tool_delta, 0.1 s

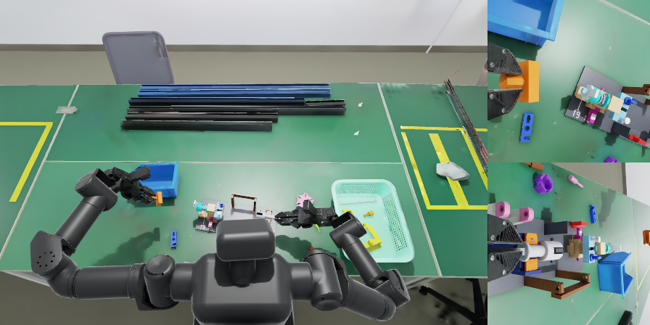R 148 1257 504, -85 50 15, 18 1 98, 10. L -403 1151 555, 41 91 10, 25 0 -97, 20. Camera 1384, 0 84 54, 100 1 0

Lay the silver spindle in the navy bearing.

R497501502500500500490 L500500500500500500480
